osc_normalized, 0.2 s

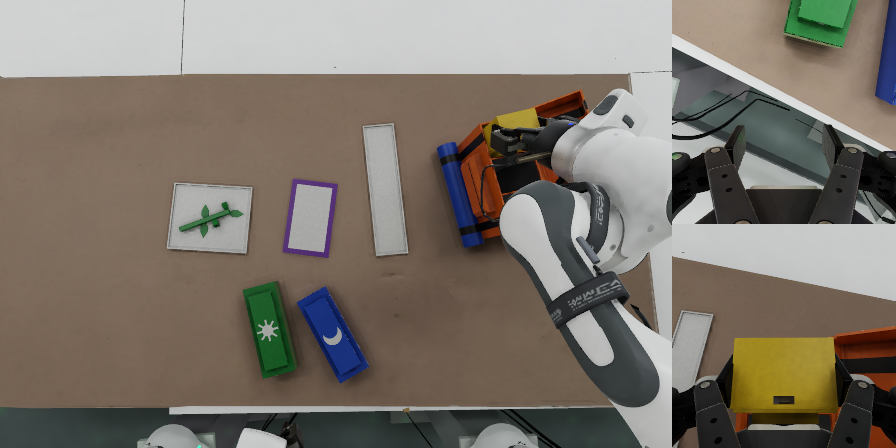R 714 -337 213, 58 14 -80, 22 -98 -1, 73. L 145 117 155, 1 0 -100, 47 -88 0, 64. Camera 450 -11 870, 12 1 -99, -1 -100 -1

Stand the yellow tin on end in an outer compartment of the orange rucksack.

[-0.001, 0.000, -0.037, 0.000, 0.000, 0.000, 0.24, 0.000, 0.000, 0.000, 0.000, 0.000, 0.000, -0.47]
